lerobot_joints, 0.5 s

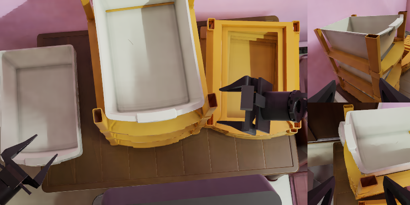R joints 22 -63 1 138 -31 -27 43, 331 -131 524, 18 82 -55, 98 -19 4, 65. L joints -42 1 31 -130 10 -5 71, 284 263 461, 67 -73 -14, -74 -65 -18, 59. Camera 163 32 1482, 19 -2 -98, -9 -100 0
{"right_j1.pos": 21.7, "right_j2.pos": -63.4, "right_j3.pos": 1.3, "right_j4.pos": 137.9, "right_j5.pos": -31.4, "right_j6.pos": -27.2, "right_j7.pos": 42.5, "right_grip.pos": 73, "left_j1.pos": -41.7, "left_j2.pos": 1.3, "left_j3.pos": 31.1, "left_j4.pos": -129.7, "left_j5.pos": 9.9, "left_j6.pos": -4.5, "left_j7.pos": 70.8, "left_grip.pos": 65}

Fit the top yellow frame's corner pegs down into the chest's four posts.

{"right_j1.pos": 33.4, "right_j2.pos": -63.7, "right_j3.pos": -9.5, "right_j4.pos": 137.4, "right_j5.pos": -32.1, "right_j6.pos": -23.7, "right_j7.pos": 43.7, "right_grip.pos": 88, "left_j1.pos": -41.7, "left_j2.pos": 1.3, "left_j3.pos": 31.1, "left_j4.pos": -129.7, "left_j5.pos": 9.9, "left_j6.pos": -4.5, "left_j7.pos": 70.8, "left_grip.pos": 66}
